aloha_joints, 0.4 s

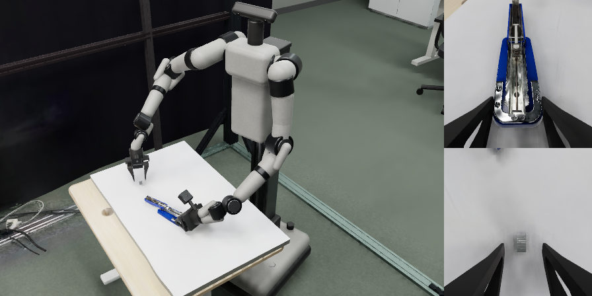R joints 11 66 -14 -109 10 31 -37, 400 -325 34, 22 27 -94, 77 -64 0, 44. L joints -4 12 -22 -63 -21 -17 -61, 460 -21 17, 0 -82 -57, -100 1 -1, 56. Torso joints 640. Base. Camera 1397 919 1255, -65 -51 -56, -62 78 0
[-0.078, 0.204, -0.376, -1.098, -0.373, -0.301, -1.058, 0.62, 0.187, 1.150, -0.240, -1.894, 0.173, 0.543, -0.652, 0.49, 0.640, 0.000, 0.000, 0.000]

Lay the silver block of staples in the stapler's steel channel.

[-0.078, 0.204, -0.376, -1.098, -0.373, -0.301, -1.058, 0.17, 0.181, 1.091, -0.257, -1.855, 0.138, 0.552, -0.644, 0.40, 0.640, 0.000, 0.000, -0.001]
